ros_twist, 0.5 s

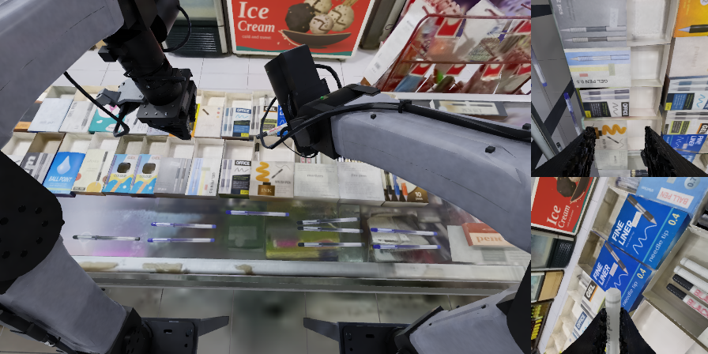R 414 -67 125, 67 -10 -74, -71 -39 -59, 11. L 357 160 164, 0 -13 -99, 100 -7 1, 39. Camera 57 7 558, 45 1 -89, 2 -100 0

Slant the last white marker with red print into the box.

right_twist: {linear: {x: 0.015, y: -0.027, z: 0.001}, angular: {x: -0.33, y: 0.08, z: 0.30}}
right_gripper: {position: 0.000}
left_twist: {linear: {x: -0.024, y: 0.061, z: 0.006}, angular: {x: 0.00, y: 0.01, z: -0.05}}
left_gripper: {position: 0.040}
